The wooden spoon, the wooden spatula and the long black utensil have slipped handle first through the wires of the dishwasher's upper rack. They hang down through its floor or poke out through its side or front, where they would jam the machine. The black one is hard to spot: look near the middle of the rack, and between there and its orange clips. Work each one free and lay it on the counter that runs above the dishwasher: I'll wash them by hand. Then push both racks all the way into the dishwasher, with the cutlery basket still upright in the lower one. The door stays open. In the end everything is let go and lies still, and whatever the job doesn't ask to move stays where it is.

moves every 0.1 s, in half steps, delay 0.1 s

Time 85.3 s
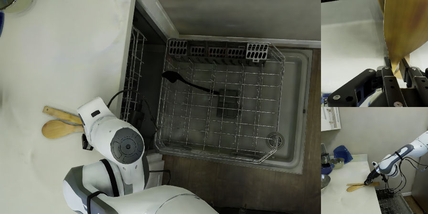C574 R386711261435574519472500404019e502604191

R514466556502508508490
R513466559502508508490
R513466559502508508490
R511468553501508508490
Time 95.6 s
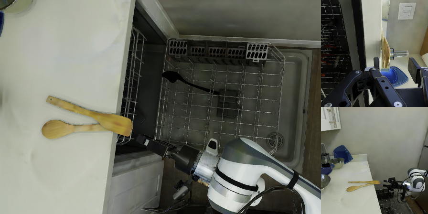C574 R427712250409497541503400500048e571684162

R443508544
R448504540e465488579
R451502537e466486572
R457504535
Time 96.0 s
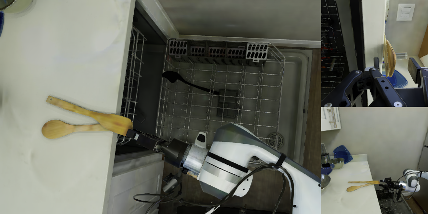C574 R419712254409494540505400498048e566684172

R460506532
R471506526499500498460e477474547
R481506519499500498460e485474537
R488508514499500498460
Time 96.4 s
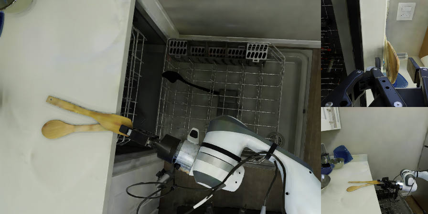C574 R415712257409494540506400498040e563684178

R493510511501500496465
R494508508501500496473
R494508506499498496482
R493506504499498498489
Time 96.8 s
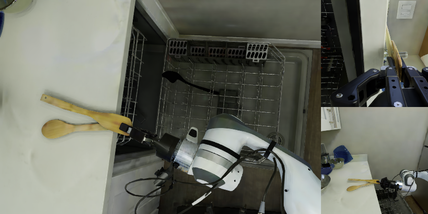C574 R414712258409494541506400498011e563683179

R494504502499498498489
R496504501499498498489
R500504500
R502504499
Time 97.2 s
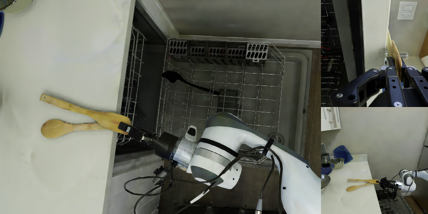C574 R413712259409495541505400497011e562681181

R502504499
hold
hold
hold
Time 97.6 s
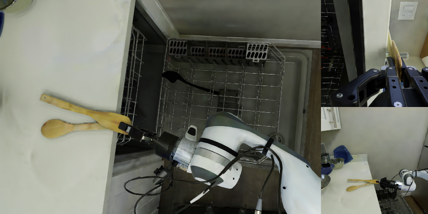C574 R413713259409495541504400498011e562681181

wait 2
R499494498
R499486498
R499480498e502446512
R499472498e501428516
